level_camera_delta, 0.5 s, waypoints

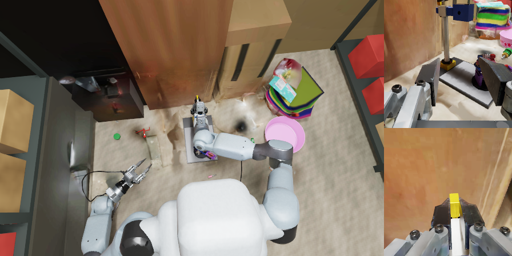R 13 1178 602, -8 32 94, 100 2 8, 10. L -251 1207 239, 67 11 74, 74 0 -67, 43. Camera 1493, -1 94 34, 100 1 0

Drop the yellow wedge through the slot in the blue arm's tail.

R500514506508499499490 L500500500500500500501
